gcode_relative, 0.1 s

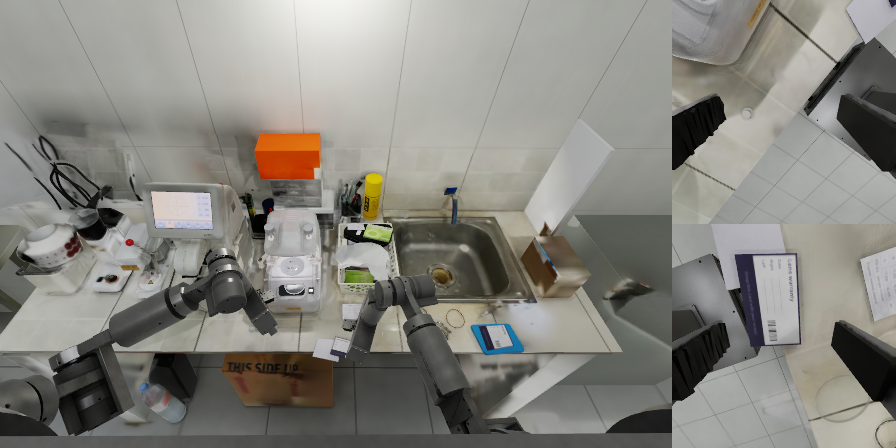R 452 -64 56, 10 14 -99, 94 -33 5, 76. L 488 191 121, 9 -13 -99, -81 -59 0, 84. Base. Camera 55 -1 937, 70 -1 -71, 0 -100 0

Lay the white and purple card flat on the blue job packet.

T1 G91 G1 X0.2 Y3.0 Z-5.6 A-1.8 B1.1 C1.5 S74.2
T2 G91 G1 X0.0 Y0.0 Z0.0 A0.0 B0.0 C0.0 S83.0
M100 (base) 0.0 0.1 0.1
